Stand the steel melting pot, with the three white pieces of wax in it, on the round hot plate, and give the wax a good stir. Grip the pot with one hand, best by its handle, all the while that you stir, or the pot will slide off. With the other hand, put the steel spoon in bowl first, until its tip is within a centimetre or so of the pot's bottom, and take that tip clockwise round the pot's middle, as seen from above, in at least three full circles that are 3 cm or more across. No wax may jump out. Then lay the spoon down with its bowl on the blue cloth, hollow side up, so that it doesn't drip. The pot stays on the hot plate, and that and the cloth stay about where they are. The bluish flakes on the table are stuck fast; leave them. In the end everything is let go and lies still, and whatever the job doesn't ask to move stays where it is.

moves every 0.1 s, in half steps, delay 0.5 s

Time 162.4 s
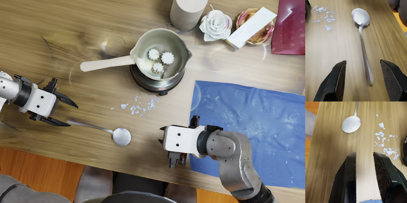C582 R515696256430570514512492599017e568672212 L467705267576557469463499407041e432659242

R472512504498484492500
R472512504498484492500 L497502497
R474510503499486494500
R478508503499488494500
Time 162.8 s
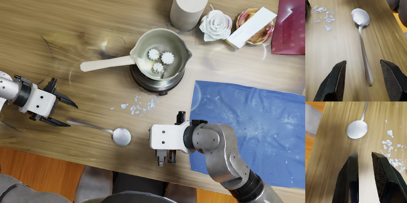C582 R510698256432573505501494600014e566673219 L467705267577556469462499407041e432659242

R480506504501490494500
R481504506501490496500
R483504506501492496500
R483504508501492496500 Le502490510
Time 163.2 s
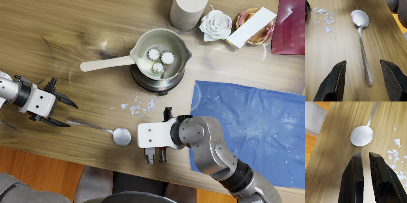C582 R505700256435576497491497600009e563673224 L467705267577556469462499407041e432658243

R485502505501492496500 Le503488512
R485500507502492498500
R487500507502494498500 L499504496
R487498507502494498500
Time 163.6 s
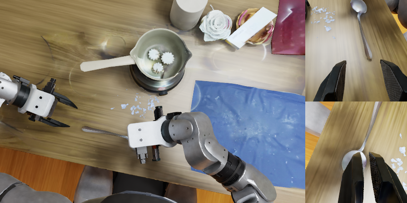C582 R501702255438578492485499599009e560673228 L467705267577556469463499407041e432657243

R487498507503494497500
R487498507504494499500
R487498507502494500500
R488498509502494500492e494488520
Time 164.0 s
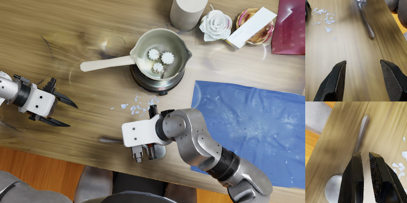C582 R500704255440579488481500598009e559672230 L467704267577556468462500407041e432656245

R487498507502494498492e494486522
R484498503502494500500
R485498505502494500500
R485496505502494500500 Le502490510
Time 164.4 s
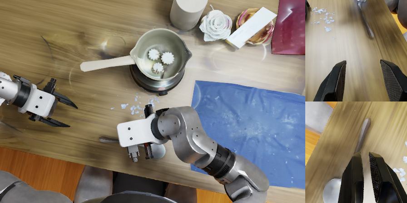C582 R498704255442580485477501597009e557672232 L467704267577556468462499407041e432656245

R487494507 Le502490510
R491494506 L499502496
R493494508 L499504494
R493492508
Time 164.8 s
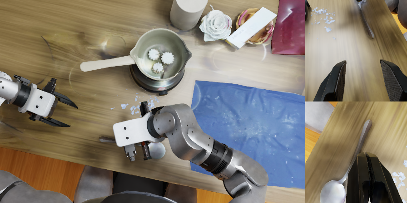C582 R497705255444581483474502597000e556671234 L467704267577556468462500407041e432656245

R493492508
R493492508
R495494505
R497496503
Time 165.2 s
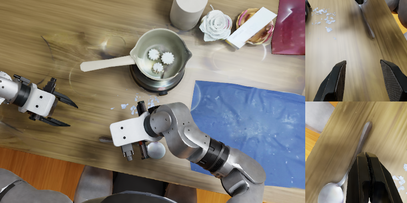C582 R495706255445581482472503596000e555670235 L467704267577556469462500407041e432655246

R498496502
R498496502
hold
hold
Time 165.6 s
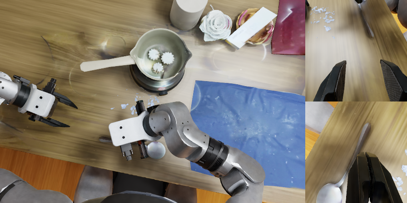C582 R495705256445581482472502596000e555670236 L467705267577556468462499407041e432655246

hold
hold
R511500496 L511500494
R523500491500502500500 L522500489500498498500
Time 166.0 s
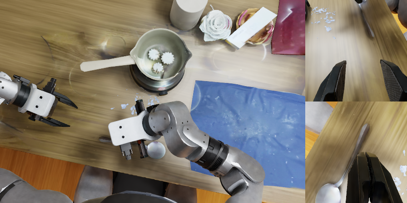C582 R495705256444581483472501596000e555670236 L467705267577556469463499407041e432654246

R519500492 L519502486
R521500492 L521504483
R524500489498502502500 L523506481498498502500
R530500486 L526506476
R530498486498502502500 L529506473496498501500
R528498486 L530506475
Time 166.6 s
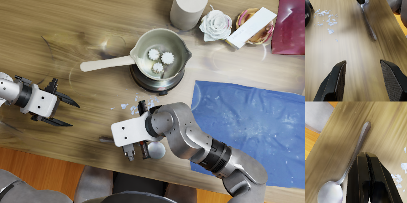C582 R497705256444581483473501596000e556670235 L469704267578555471464501407041e431653245

R526500486500502502500 L526506478496498501500
R524500487 L524506479
R522500489500502502500 L522506479
R520498490 L520506479498500500500
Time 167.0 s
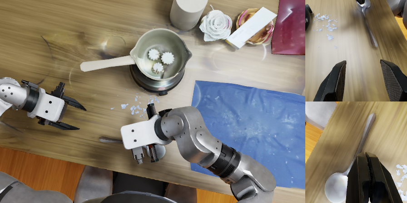C582 R501705254443581484474501597000e560670232 L473704265578556472466502406041e430651244

R518500490 L519504482
R519500492498502500500 L517504484498498502500
R517502492 L515504485
R517502492 L513504485
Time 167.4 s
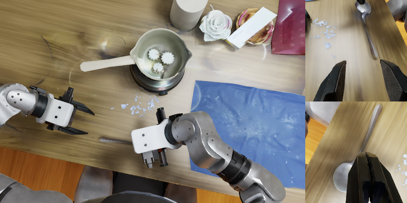C582 R506705252442580485476501597000e564670228 L478704263579555473467501405041e429649244

R514502491 L511504485
R512500491 L511504485
R512500491 L510504488498500500500
R512502491498502500500 L510504488
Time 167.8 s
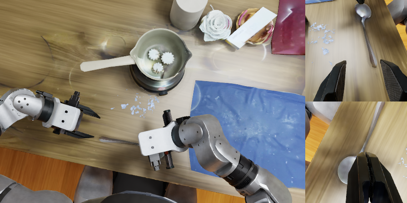C582 R509705251442580486477501597000e567669225 L481704261579555475469501405041e429648243

R512502491 L510504488
R509502494e511490496 L508504488
R509502494 L508504488
R509504492 L508504488
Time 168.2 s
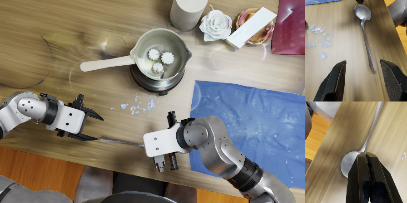C582 R511704250442580486477501597000e568669223 L483704260579556475470501405041e428648243

R508504490 L510504488
R510504490 L510504488498500500500
R512502491 L510502488
R513502493498502500500 L510502488
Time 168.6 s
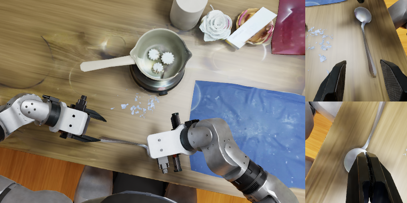C582 R513704250441580486478501598000e570668222 L484704259580555476470501405041e428648243

R511502494 L507504486
R507502494 L504504489
R503502497 L502504491
R503502497 L502504491
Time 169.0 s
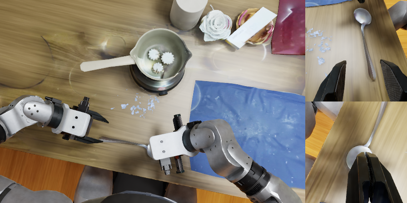C582 R514705249442580485478502597000e571667221 L486704258580555476471501404041e428648243

R503502495 L500504492
R501502496 L500504492
R502502498 L503502493
L503500495
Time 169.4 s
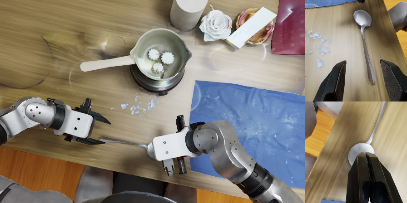C582 R515704248441580486478502598000e572666220 L487704258580555476471501404041e428648243

hold
hold
hold
hold
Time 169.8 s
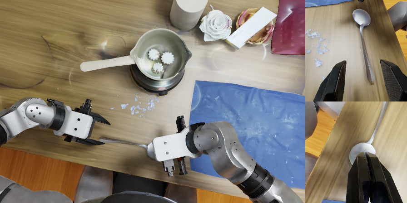C582 R516705248441579485478502598000e572666220 L487705257580556476471500404041e428648243

R500512500 L510506498
R500524502 L518514496
R502526502 L516514497
R500522502 L513518495500498502494
R500520500 L515522495500498502494
R500522500 L521526492
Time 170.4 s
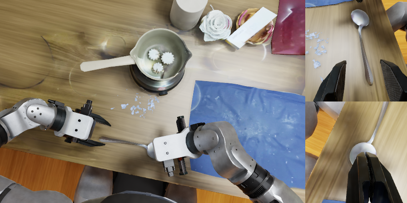C582 R516705248441579485479502598000e572666220 L487705257579555475470500404041e428648243

R500522500 L519528492
R500516500 L509522496
R500512500 L502524498
R498512500 L500528498
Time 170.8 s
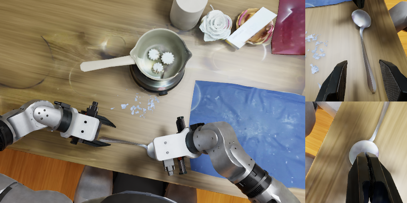C582 R516708248441579485479503598000e572667219 L490707256580555476471500404037e429650244

R498510500 L500524498
R500506498 L498518500
R500504498 L498510500500500500465
L500504498500500500465
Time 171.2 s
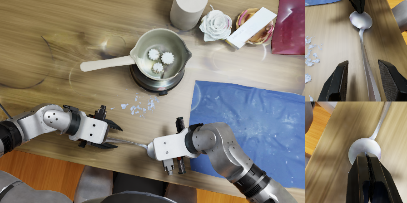C582 R516711248441579485479503598000e571668219 L494711255580555476471500404035e431654244

L498502498500500500480
R502504498 L500500498500502500487
L500500498500502500487
L500502498500500500487
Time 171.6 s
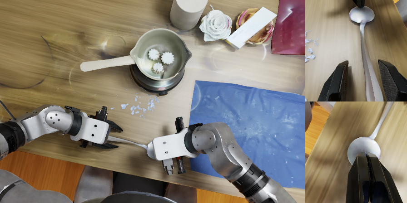C582 R516712248441579485479502598000e571668219 L494715255579556476471500404028e432657244

R504492499502502500500
R508480500506502499500
R508476500
R505468505511500504500 L498498498
R503464505513502505500 L496496501
R508460507515502505500 L496494501
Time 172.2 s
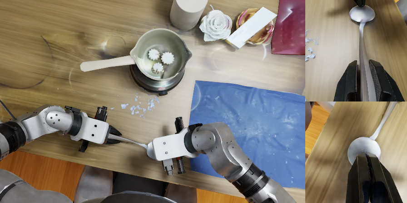C582 R516712248441579485478502598000e571668218 L494715255580556476471500404014e432657244

R504456507515502505500 L496494501
R503462505513500503500 L498494500
R504464507522502506500 L495486503
R507464513530504506500 L491478504
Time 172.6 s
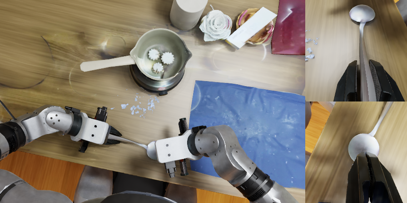C582 R518710248442581489480499598000e573667217 L494715255580556476471500404014e432657244

R504468511530504506500 L493476506
R503468516532502505500 L500470508503502497490
R505472515532504505500 L501466512508506498490
R506472517534504505500 L499462515511506502490
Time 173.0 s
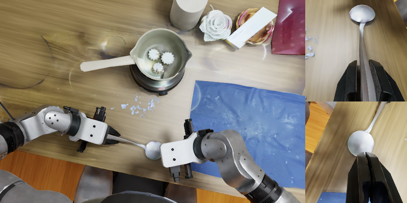C582 R520704248441581497482491598000e575664214 L493715255579556476471500404014e432656244

R503472516531502504500 L499462515511508504490
R503476514527502502500 L501464514513508503490
R502478510523500501500 L503466512513510503490
R502482508519500502500 L503470512513508505490
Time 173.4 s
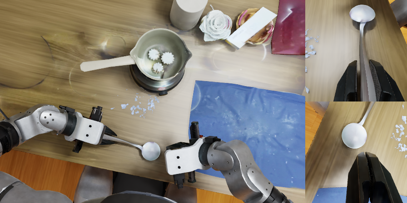C582 R521701249439579511486476596000e577662208 L491711255578557475470500405014e430653244

R502482508517500503500e498500480 L503472512513508505490
R501486506513500501500e497502484 L504480509509506502490
R499486506511500502500 L502480510509506502490
R499490504508498500500 L502480510509506502490
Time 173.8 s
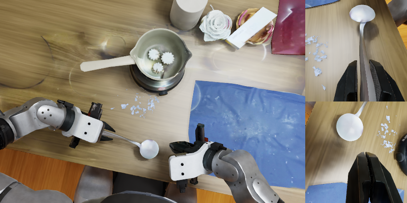C582 R522698251439575525490461592000e578660203 L490706257576561475465505406014e429648244

R498492502506498501500 L503478512511506502490
R498492502506498501500 L503480512509504502490
R500492502 L501482512509504502490
R500494500 L502482510509504502490
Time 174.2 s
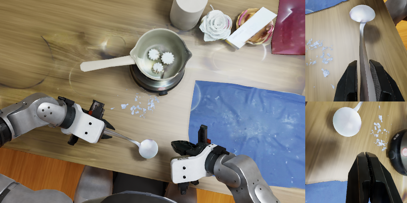C582 R523697252439573531491455589000e578660200 L490702258572564475460509409014e429645244

R500496500504500501500 L502482510508504500490
R500496500 L502482510508504500490
R500496500 L503484512508504500490
R500496502504500501500 L502484510509504502490
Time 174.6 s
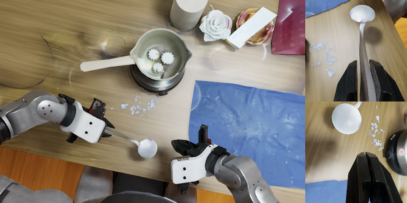C582 R523696252439572533491452587000e578659199 L490700259570567475457511410014e429643245

L502486510507502503490
L500486510506502501490
L500484510508502500490
L501482512508502500490
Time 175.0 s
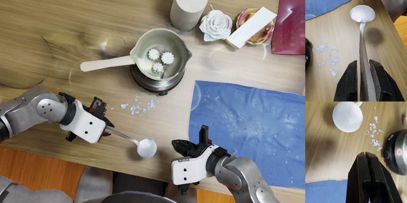C582 R523695252439571535492450586000e578659199 L490698259569568475455513412014e429642244

L504482511508504500490
L504484511509504502490
L502486510508502500490
L502490508
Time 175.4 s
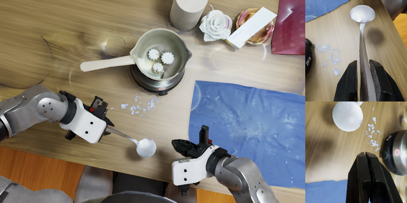C582 R523695253438570536492449586000e578659198 L489696260567570475453515413014e428640244

L502492508
L504492507
L504492507
L504492507
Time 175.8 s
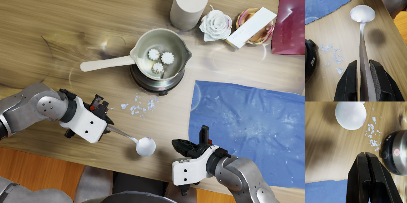C582 R523695253438570536492449585000e578659198 L490695260566571476451517415014e428639244

L503494505
L501496504
hold
hold
